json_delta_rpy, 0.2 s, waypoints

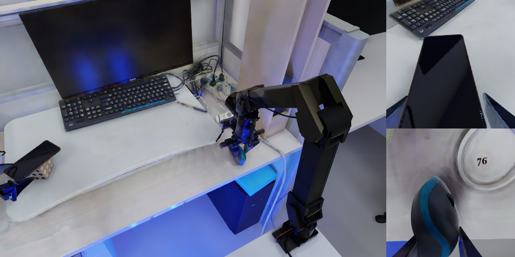R 293 -296 -20, 0 3 -100, -7 -100 -3, 39. L 483 355 53, 44 -79 -44, -87 -50 3, 87. Camera -135 106 688, 62 -32 -72, -46 -89 0

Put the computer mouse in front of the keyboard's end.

{"right": {"position": {"x": -0.5, "y": -2.9, "z": 5.7}, "rotation": {"roll": -1.1, "pitch": 0.1, "yaw": 0.0}, "grip": 0.29}, "left": {"position": {"x": -2.7, "y": 4.4, "z": 2.4}}}
